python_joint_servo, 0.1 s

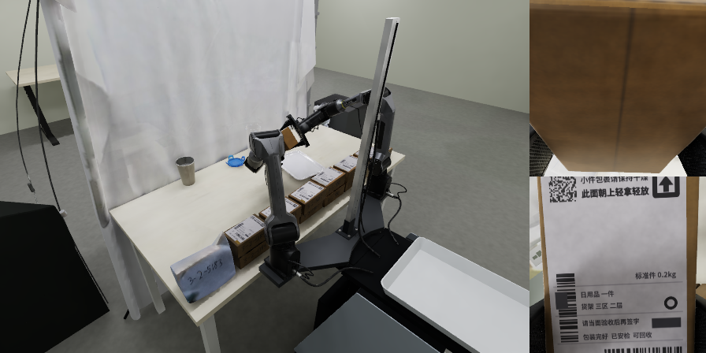R joints 2 97 -58 79 61 6, 354 -94 236, 27 88 -40, -63 -16 -76, 83. L joints -28 120 -65 52 -59 19, 385 -72 207, 35 -93 -8, -63 -17 -76, 85. Camera -414 759 815, 60 -57 -56, -69 -73 0
right.servo_j([0.035, 1.688, -1.019, 1.374, 1.057, 0.110])
right.gripper.move(0.083)
left.servo_j([-0.480, 2.103, -1.130, 0.906, -1.027, 0.340])
left.gripper.move(0.085)

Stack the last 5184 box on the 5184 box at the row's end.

right.servo_j([0.038, 1.685, -1.019, 1.373, 1.059, 0.114])
right.gripper.move(0.069)
left.servo_j([-0.484, 2.101, -1.127, 0.903, -1.026, 0.342])
left.gripper.move(0.099)
